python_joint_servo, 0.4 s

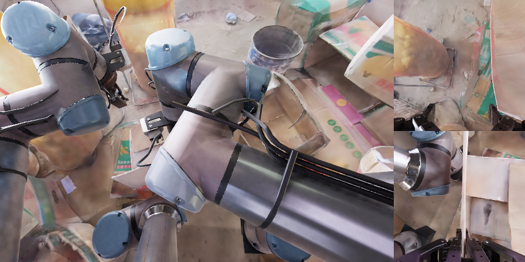R joints -25 -77 -108 -92 101 130, 229 43 475, -22 -2 -97, 88 41 -21, 5. L joints -66 -63 -120 -62 86 -91, 429 274 519, 41 11 -91, -82 -39 -42, 88. Camera 75 0 941, 43 2 -90, 2 -100 -2
right.servo_j([-0.441, -1.340, -1.879, -1.604, 1.766, 2.275])
right.gripper.move(0.005)
left.servo_j([-1.157, -1.104, -2.093, -1.086, 1.499, -1.590])
left.gripper.move(0.088)

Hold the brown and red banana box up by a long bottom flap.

right.servo_j([-0.148, -1.021, -2.114, -1.447, 1.510, 2.538])
right.gripper.move(0.000)
left.servo_j([-1.163, -1.098, -2.102, -1.081, 1.498, -1.595])
